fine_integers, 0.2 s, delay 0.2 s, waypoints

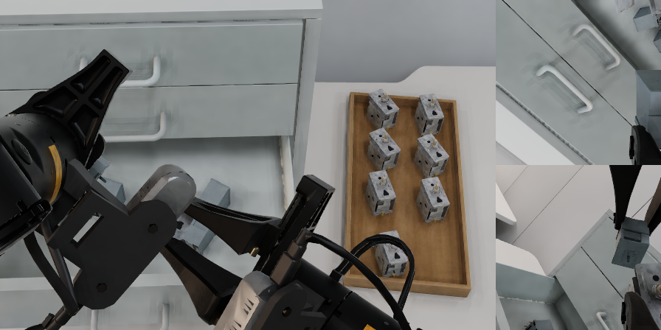R 291 36 302, 61 79 5, 57 -47 68, 26. L 333 120 337, 68 2 -73, -56 66 -51, 19. Camera -1 -3 765, 60 -1 -80, -1 -100 1
29143,3628,30240,-14037,-15408,-21774,2568,33309,12022,33681,-10099,22050,-3765,1922

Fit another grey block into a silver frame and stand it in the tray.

29161,3630,30585,-13980,-15284,-21850,0,32669,11853,34299,-9120,22087,-3522,0
